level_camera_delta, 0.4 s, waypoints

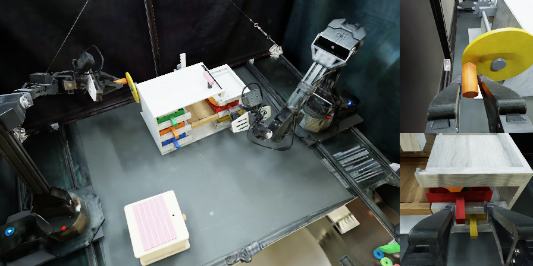R 128 769 678, -43 34 83, 89 0 46, 36. L -295 712 753, 82 35 45, 48 0 -88, 20. Camera 889, 0 80 59, 100 0 0

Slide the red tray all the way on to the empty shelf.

R526504510502500497499 L500496500501499500493
